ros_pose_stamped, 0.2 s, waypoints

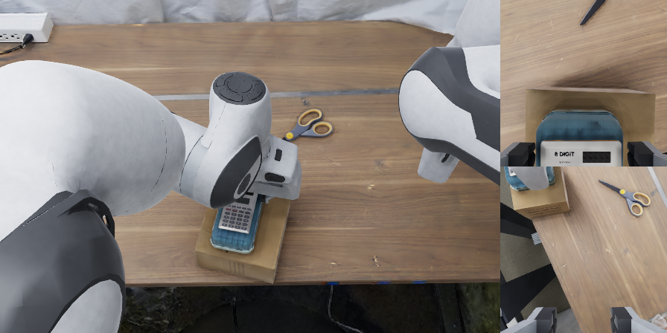R 406 -238 321, 0 0 -100, 91 -42 0, 41. L 424 46 142, -1 0 -100, -23 -97 0, 69. Camera 25 43 876, 53 -1 -85, -3 -100 0
right_pose: {position: {x: 0.4060, y: -0.2382, z: 0.3212}, orientation: {x: 0.842, y: 0.540, z: 0.001, w: 0.001}}
right_gripper: {position: 0.0414}
left_pose: {position: {x: 0.4244, y: 0.0456, z: 0.1418}, orientation: {x: 0.993, y: -0.115, z: -0.003, w: 0.000}}
left_gripper: {position: 0.0689}

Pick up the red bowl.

right_pose: {position: {x: 0.4070, y: -0.2386, z: 0.3201}, orientation: {x: 0.842, y: 0.539, z: 0.000, w: 0.001}}
right_gripper: {position: 0.0415}
left_pose: {position: {x: 0.4235, y: 0.0465, z: 0.1576}, orientation: {x: 0.993, y: -0.115, z: -0.003, w: 0.000}}
left_gripper: {position: 0.0683}
